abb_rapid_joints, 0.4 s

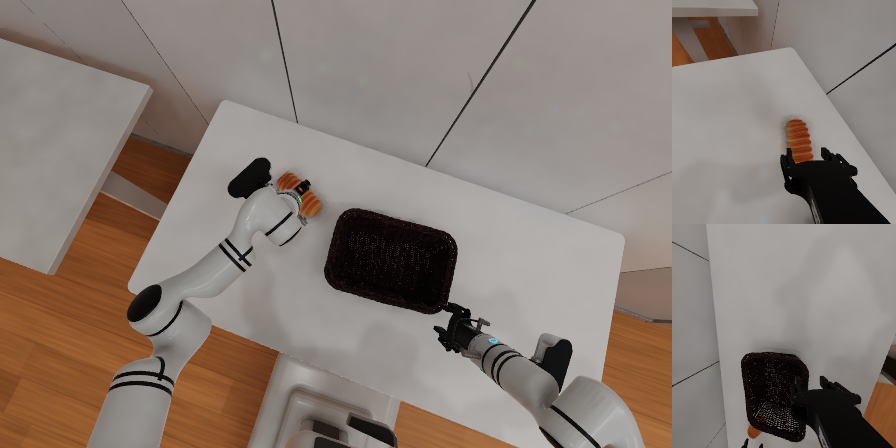R joints 42 77 -125 -110 62 72 149, 338 -126 150, 25 26 -93, -96 -8 -28, 43. L joints -50 -98 -70 -57 149 -70 -91, 510 290 81, 40 17 -90, 82 -51 27, 62. Camera 286 100 889, 22 8 -97, 34 -94 0
T_ROB_R: MoveAbsJ [42.1,76.5,-124.8,-109.6,62.2,72.1,149.0], vmax, fine, tool0;
T_ROB_R: g_MoveTo 43.1;
T_ROB_L: MoveAbsJ [-50.3,-97.8,-70.1,-57.1,149.3,-70.1,-91.0], vmax, fine, tool0;
T_ROB_L: g_MoveTo 62.0;

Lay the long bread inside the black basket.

T_ROB_R: g_MoveTo 44.3;
T_ROB_L: MoveAbsJ [-55.6,-103.0,-70.4,-34.9,148.0,-55.6,-84.4], vmax, fine, tool0;
